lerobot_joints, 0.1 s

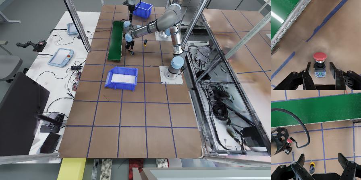R joints 94 -92 99 -102 -91 7, 483 -208 288, 5 -1 -100, -6 -100 0, 87. L joints -116 -120 -95 -64 94 19, 481 13 47, -12 12 -98, -70 -72 0, 54. Camera 446 1133 1019, -3 -48 -88, -100 -1 4
{"right_j1.pos": 94.2, "right_j2.pos": -91.9, "right_j3.pos": 99.4, "right_j4.pos": -102.0, "right_j5.pos": -91.0, "right_j6.pos": 7.5, "right_grip.pos": 100, "left_j1.pos": -115.9, "left_j2.pos": -119.7, "left_j3.pos": -94.8, "left_j4.pos": -64.3, "left_j5.pos": 93.6, "left_j6.pos": 19.4, "left_grip.pos": 61}

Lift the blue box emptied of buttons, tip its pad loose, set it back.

{"right_j1.pos": 94.2, "right_j2.pos": -91.9, "right_j3.pos": 99.4, "right_j4.pos": -102.0, "right_j5.pos": -91.0, "right_j6.pos": 7.5, "right_grip.pos": 100, "left_j1.pos": -116.1, "left_j2.pos": -118.8, "left_j3.pos": -93.1, "left_j4.pos": -66.9, "left_j5.pos": 93.6, "left_j6.pos": 19.3, "left_grip.pos": 61}
